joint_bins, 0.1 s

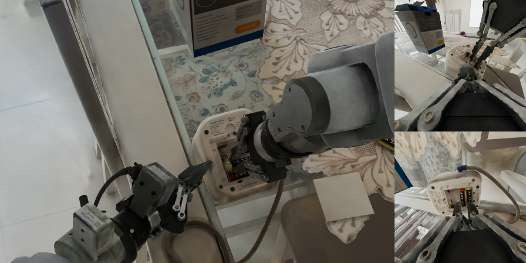R joints -103 -72 46 106 -100 8 13, 525 -120 51, 35 23 -91, -93 -1 -36, 14. L joints 31 -56 18 -101 -38 16 16, 534 -83 56, 49 -84 -23, -86 -51 -1, 0. Camera 122 67 815, 52 -17 -84, -31 -95 0

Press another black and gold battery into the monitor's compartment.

128 128 128 129 128 129 127 83 128 128 128 128 128 128 128 0
